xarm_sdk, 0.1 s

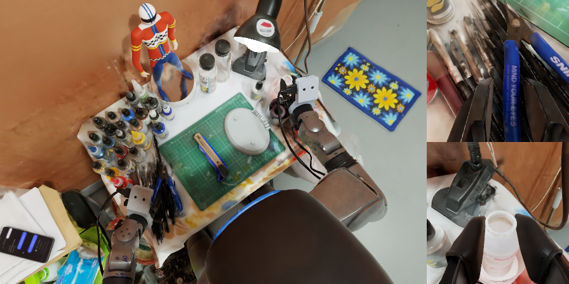R 253 -343 87, 88 -40 -26, -41 -91 0, 26. L 234 121 14, 44 -58 -69, -79 -61 1, 25. Camera 98 25 739, 20 -15 -97, -60 -80 0
right.set_servo_cartesian([253.3, -343.4, 87.0, -179.9, -74.9, -24.3])
right.set_gripper_position(274)
left.set_servo_cartesian([233.6, 120.8, 13.8, 179.0, -46.4, -51.4])
left.set_gripper_position(255)

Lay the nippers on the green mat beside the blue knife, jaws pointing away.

right.set_servo_cartesian([253.0, -343.3, 86.6, -179.9, -74.9, -24.4])
right.set_gripper_position(181)
left.set_servo_cartesian([233.6, 120.8, 13.8, 179.0, -46.5, -51.4])
left.set_gripper_position(217)
